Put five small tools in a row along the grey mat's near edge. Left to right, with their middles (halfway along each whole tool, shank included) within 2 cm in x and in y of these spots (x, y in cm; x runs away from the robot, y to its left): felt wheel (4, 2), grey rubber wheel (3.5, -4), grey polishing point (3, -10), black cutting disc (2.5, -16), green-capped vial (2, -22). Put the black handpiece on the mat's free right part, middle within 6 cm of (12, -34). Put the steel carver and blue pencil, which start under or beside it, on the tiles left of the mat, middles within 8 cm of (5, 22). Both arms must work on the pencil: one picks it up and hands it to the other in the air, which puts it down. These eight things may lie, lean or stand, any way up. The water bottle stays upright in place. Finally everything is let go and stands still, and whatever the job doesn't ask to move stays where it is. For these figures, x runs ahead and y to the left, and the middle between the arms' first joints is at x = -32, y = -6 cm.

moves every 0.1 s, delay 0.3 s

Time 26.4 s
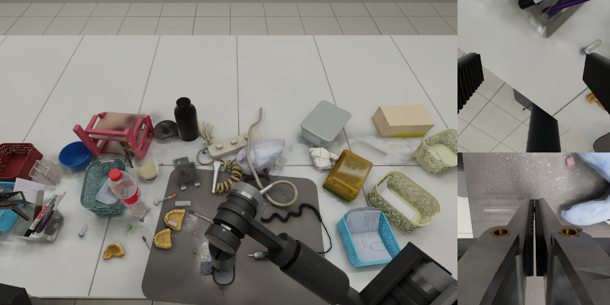C556 R498687282500600500500500600001e569630260 L368654303498600491576508565074e389629260

R500502500
R500501500500500500514
R500500500500500500510
R500500500500500500508
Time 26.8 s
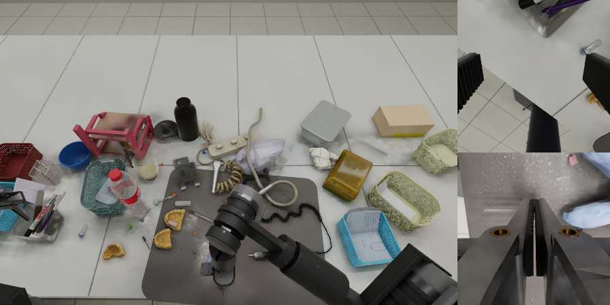C556 R498689282500600500500500600001e569631259 L368654303498600491576508565074e389629260

hold
hold
hold
hold
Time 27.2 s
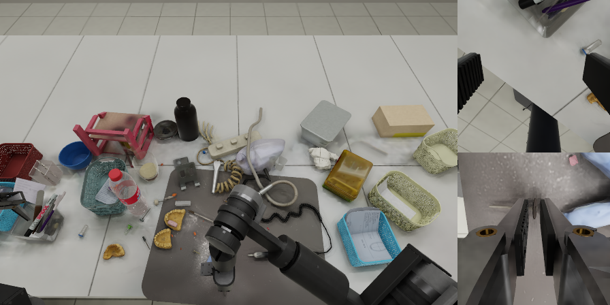C556 R498689282500600500500500600009e569630259 L368654303498600491576508565074e389629260

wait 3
R500489500
R501477500
R500475506500505500500
R501479510500510500500
R502485513500524500505
R503491516501535500505
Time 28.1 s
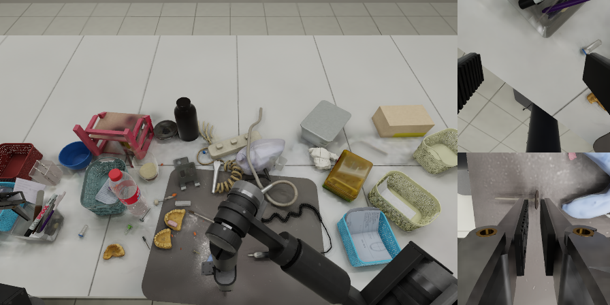C556 R499685281501600499500501600009e569629260 L368654303498600491576508565074e389629260

R503496517500537500508
R503498518500538500506
R504499521500539501511
R505501524500538501509
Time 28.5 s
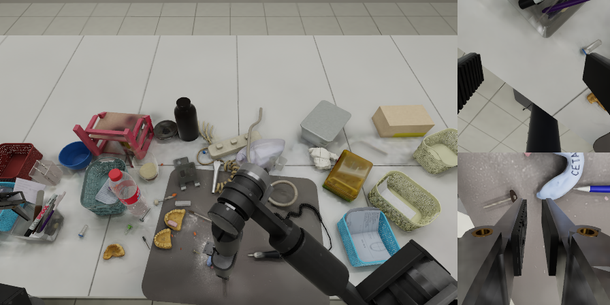C556 R500678288501600500541499591013e566629261 L368654303498600491576508565074e389629260

R505502520500537500507
R503502515500538500500
R502502514499538501500
R502503515499538501500
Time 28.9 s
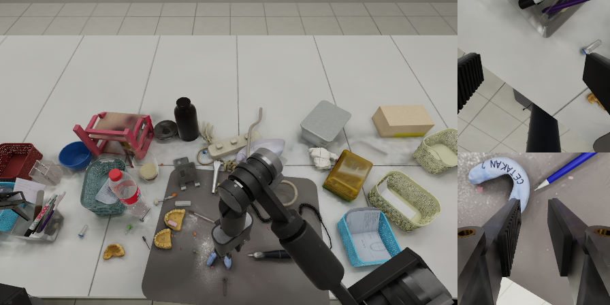C556 R503678297501600501585499553022e561631259 L368654303498600491576508565074e389629260

R503503515500537500500
R502503514500535500500
R500502510500524501500
R499502506499514501500e499498502
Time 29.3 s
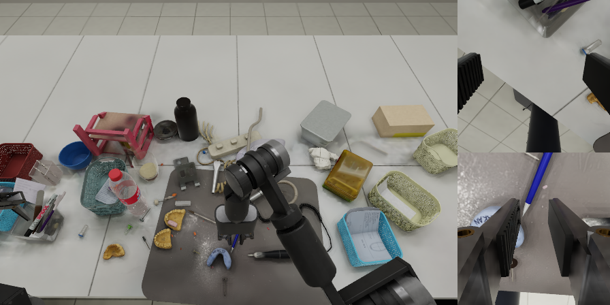C556 R504679304502600500600498497023e556632257 L368654303498600491576508565074e389629260

R500501503500507500500e503497503
R502500502
hold
hold
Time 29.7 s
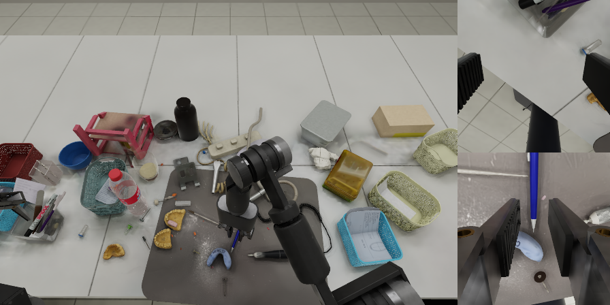C556 R504681307501600499594499465023e552633256 L368654303498600491576508565074e389629260

hold
R500509500
R500517501
R500522499
R500523499
R501518499
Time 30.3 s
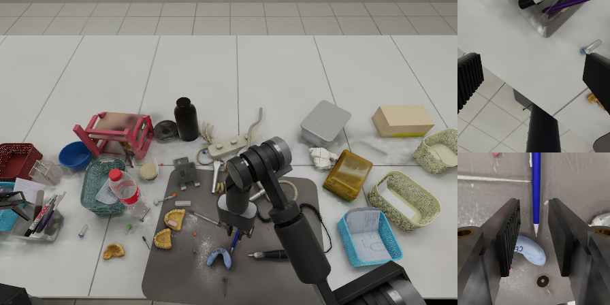C556 R504682308501600500593499464023e553633256 L368654303498600491576508565074e389629260

R501511498
R500506499
R500505499e505499502
R500503500e506498503
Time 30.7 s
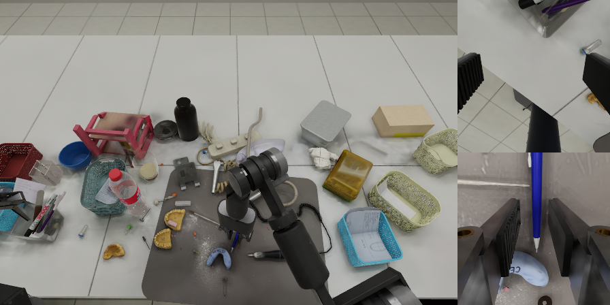C556 R504690308501600500593499464023e554635253 L368654303498600491576508565074e389629260

R502502501
R501501501500500500482
R500500500499500500482
R500500500500500500489
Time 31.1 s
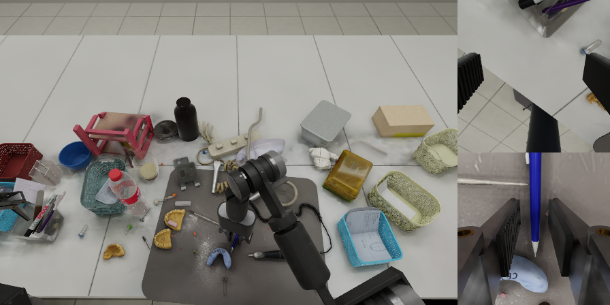C556 R504692308501600499593499464023e555635253 L368654303498600491576508565074e389629260

hold
hold
hold
R500496500
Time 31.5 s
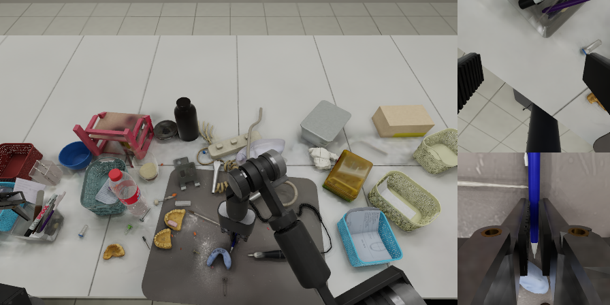C556 R504692308501600499593499464007e555635254 L368654303498600491576508565074e389629260

R500492500
R500483500
R500475500
R499476502
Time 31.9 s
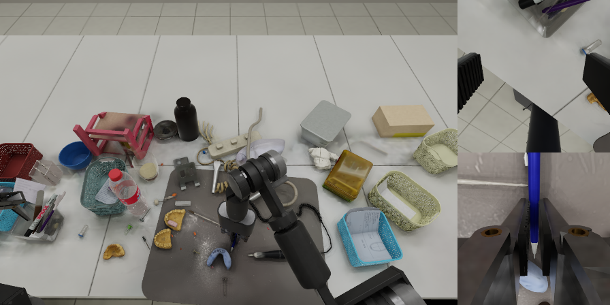C556 R504692308501600499593499465007e555635254 L368654303498600491576508565074e389629260

R499480502
R499488501
R499496501
hold
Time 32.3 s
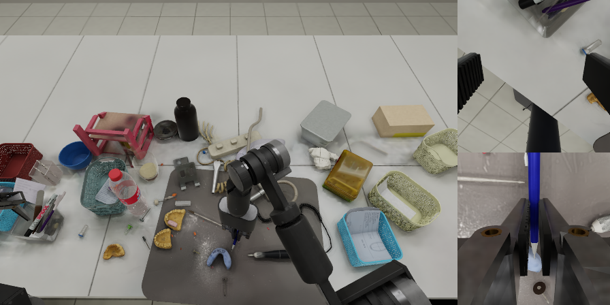C556 R505683308502600499593498465007e555633256 L368654303498600491576508565074e389629260

hold
R496497499500499502500 L510500501500501499500
R492494497501497504500 L521500502501502499500
R485490494502495506500 L541500502502503498491
R481488491502494508500 L556500502503504497491
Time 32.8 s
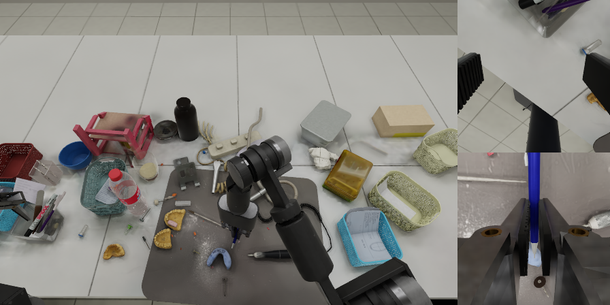C556 R505681308502600499593498465007e554632257 L368654303498600491576508565074e389629260

R474485488503493511500 L564500503503506496485
R470483487504491514500 L566501503502506496492e509506493
R467482485503490515500e505509492 L564501502502507497488
R466483484502490515500e505508493 L562501502503507498493
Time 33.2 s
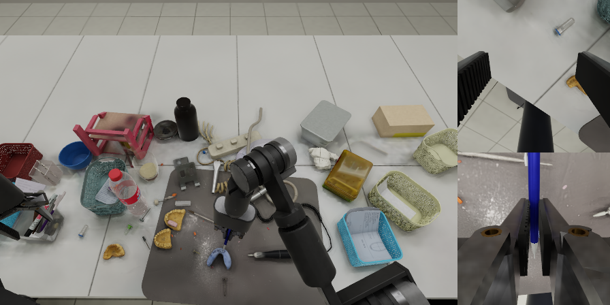C556 R497676305491600502596510472007e554633256 L386654304501600494578503562064e400629257

R469485486502490514500 L562501503504510493491
R470487485502490514500 L563500503505515489500
R474490488501492512500 L562500503506518486487
R480493490500494509500 L563501502506520484490e495506496
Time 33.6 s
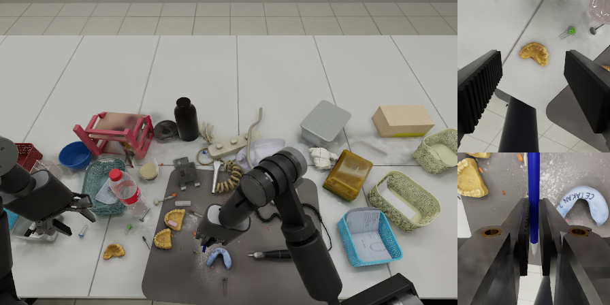C556 R483668299469595503594531487007e555637252 L413654306507600498584496555050e403631255

R486495493500496506500e506502499 L563501501506520484494e494506496
R491497495500498504500e509501501 L560501502506519485500
R498500499 L552502502505517487500
L547502501504515488500e490502502
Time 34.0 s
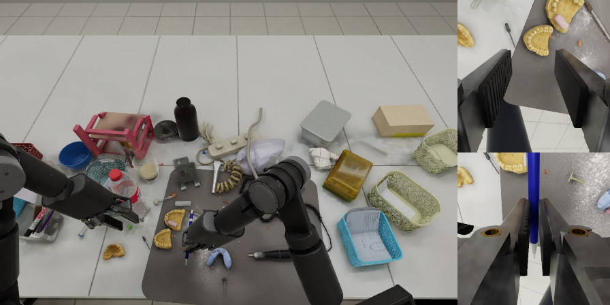C556 R473664294454589499589546498007e555640249 L441654307529596502591472529035e403633254

L531501500502509492500e483501506
L513503501501505497500
Re507499502 L506501501501502498500
Re507499502 Le493500503
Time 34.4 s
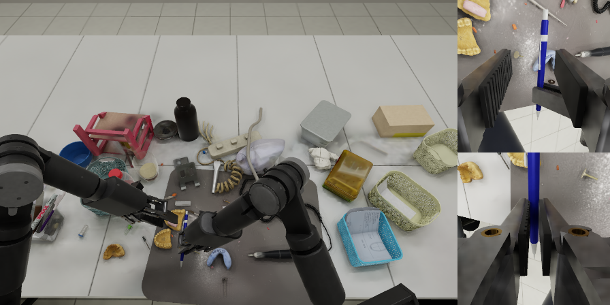C556 R471664293451587499587549499007e557640249 L464654308548588500588452504035e401634253

R502501501 Le494499503
L498501501
hold
hold
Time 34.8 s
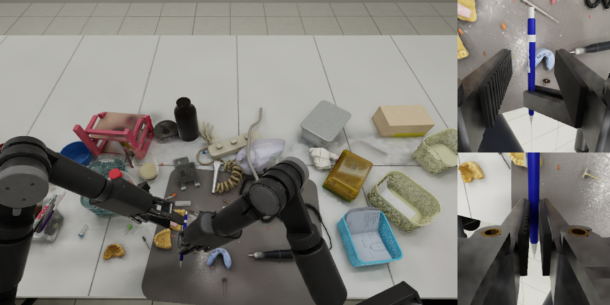C556 R471663293451587499587549499007e558639250 L466655308550587499587450501035e398635254

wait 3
L503506500500501500493
L507512500500501501493
L508516500499500501494e484502503
L509518499e478502505
L502516501
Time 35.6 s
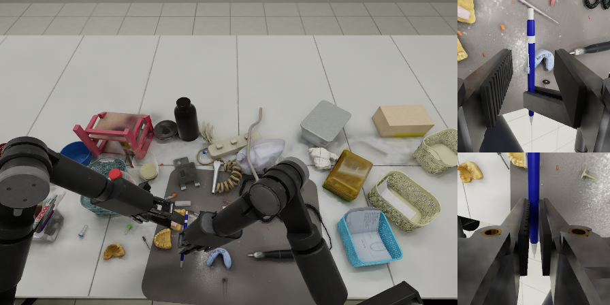C556 R471664293451587499587549499007e558639250 L467655308550587499587450501031e397635254

L503511500
L503506500e482498507
L502505500e476495510
L496504502501500501478
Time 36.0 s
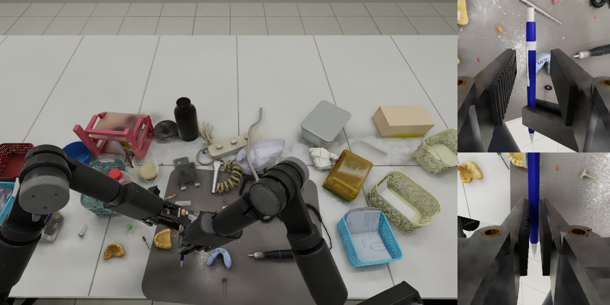C556 R471664293451587499587549499007e558639250 L470661309550587499587450500028e392635255

L498502501501500501478
L500500500500500500488
hold
hold
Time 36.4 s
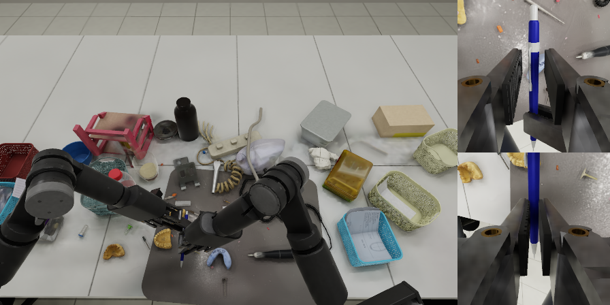C556 R471664293451587499587549499007e558639250 L471664308549587498587451501013e386635257

hold
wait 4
R500500500500500500519
R500500500500500500519
R500500500500500500515
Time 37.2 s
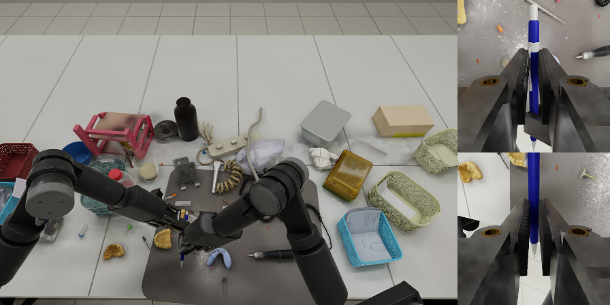C556 R471664293451587499587549499007e558639250 L471664308549587498587451501008e386635257

R500500500500500500505
hold
hold
hold
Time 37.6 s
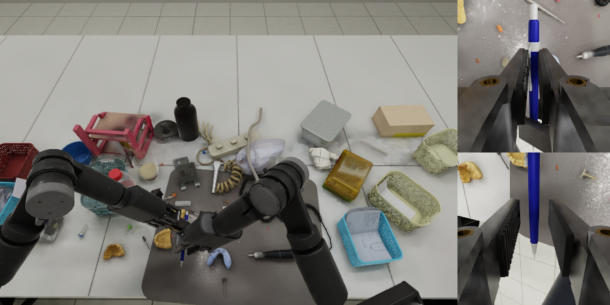C556 R471664293451587499587549499023e558639250 L471664308549587498587451501008e386635257

R502496500
R505492500
R508487500 Le486494508
R510483501 Le482493510
R509487504 L488503499501506503500
R509491506501499500500e511492510 L484503494501511503500
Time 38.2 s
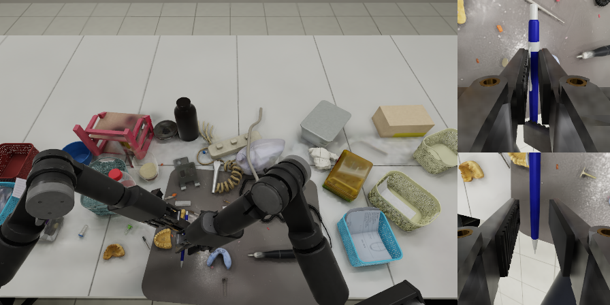C556 R472662293451587499587549499023e559638251 L472664308550587498587450501008e386634257

R508496506501494497500e510487515 L472505490502521504500
R508500508502490495500 L460508486502530506500e466478520
R507503510502486494500 L453510486503533508500e468474521
R508507512502484492500 L450510487504535509500
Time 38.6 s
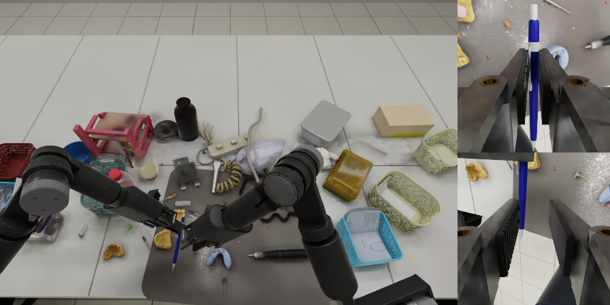C556 R476657294452588498588548502023e561635255 L467664306546588493587453487008e380631261

R508509515503483491500 L450511485504534508500
R508510517503482492500 L448512484504532507500
R509513519502482491500 L443516482505532505500
R510516520502482491500 L440519480507533504500
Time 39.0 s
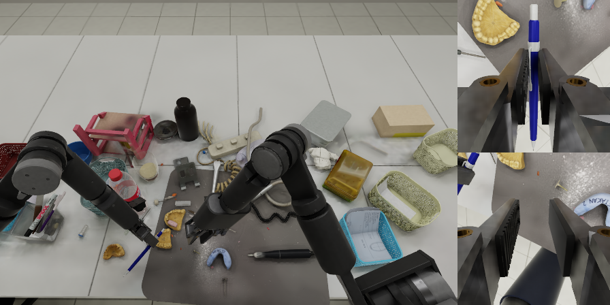C556 R480659298462592491589539522023e561627262 L448669299529593478572464441008e369624267

R509515518503482492500 L441520480507533504500e461506486
R508514516504483493500 L445521480506533504500e465509483
R507514515506482494500 L461521482505525503500
R506513514507482494500 L473520486503517502500
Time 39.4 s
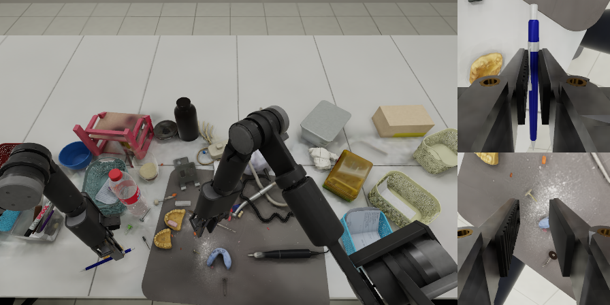C556 R484666306476596486583527548023e559617269 L426674292510597478534476409008e357622266

R507514513507482494500 L485523489500508501500
R507515513507481494500 L491529490e495517483
R507514512506483494500 L496522491e501518484
R506513512505486494500 L501514491
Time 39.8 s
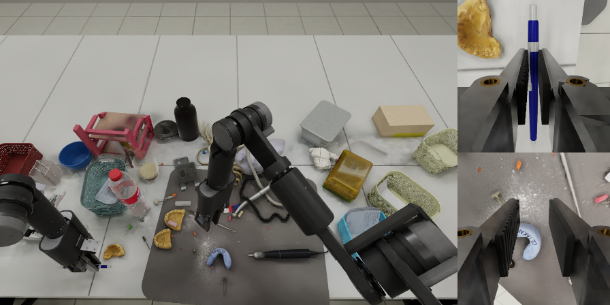C556 R487672312489599490568515572023e556611272 L411682287500599484501484401008e347626260

R504511510504489496500 L501508494
R503509507503491497500 L500506496
R503506505502493498500 L500504497e501505496
R502504503502496499500 L500503497e503506495
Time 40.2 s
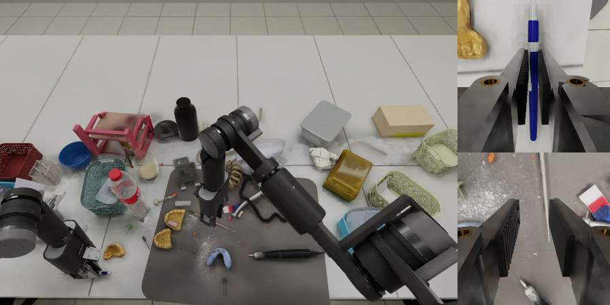C556 R490678318498600497550504587023e555609273 L409690284499599483500483401008e347632255

R500502501 L502503496499500500511
L501502497500500500511
L500501497500500500509
L500501497
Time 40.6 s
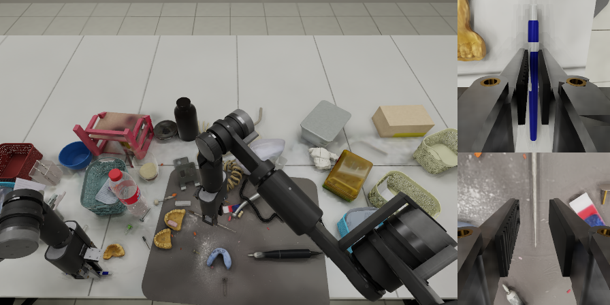C556 R491680320500600500543500590023e554608273 L410691284499599483500483401008e349634254

hold
hold
hold
hold
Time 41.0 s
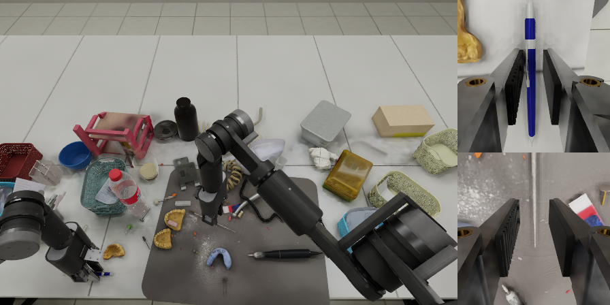C556 R491680320500600500542500591023e554608273 L410691284499599483500483401016e349634253

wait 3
R501509500500499500496
R501518500
R501523499
R501524499
R501518498
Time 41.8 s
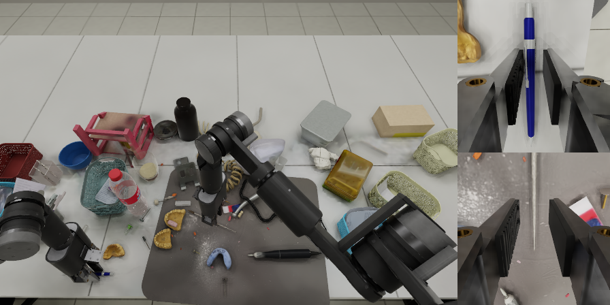C556 R490681320500600501541499591023e554609273 L410691284499599483500483401016e348634253

R501511498
R500506500
R500505500
R500503500
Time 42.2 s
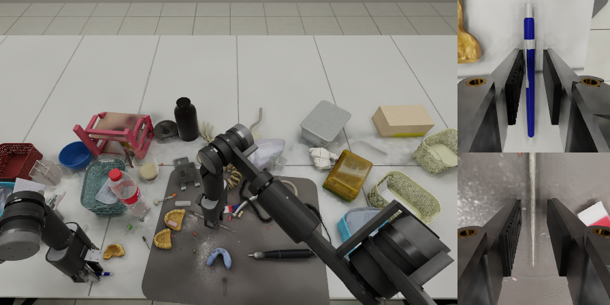C556 R491690320500600501542499591021e555612271 L410691284499599483500483401016e348634253

R500502499
R500501499500499500479
R500500500500500500479
R500500500500500500489
